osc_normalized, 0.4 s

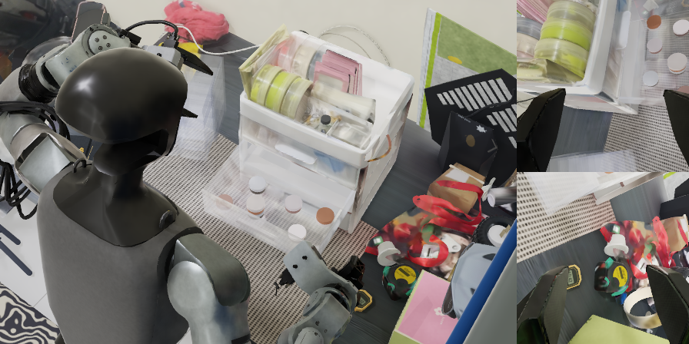R 219 -213 130, 74 25 -63, 67 -35 65, 53. L 261 107 295, 48 -67 -57, -86 -23 -45, 67. Camera -275 -425 1093, 47 37 -80, 61 -79 0

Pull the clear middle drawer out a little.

[-0.173, 0.304, -0.071, -0.064, -0.621, 0.485, 0.14, 0.012, -0.528, -0.119, 0.627, -0.227, -0.472, -0.37]
